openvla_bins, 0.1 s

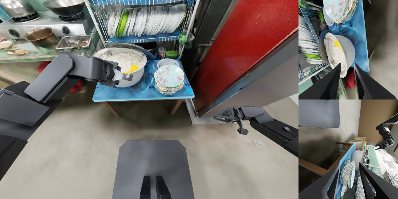R 398 100 526, -93 17 32, -37 -45 -81, 47. L -156 -118 455, 14 -12 98, -18 97 15, 33. Base. Camera 654, 0 -50 -87

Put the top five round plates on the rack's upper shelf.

128 128 128 128 128 128 123 128 128 128 128 128 128 87 132 128 128
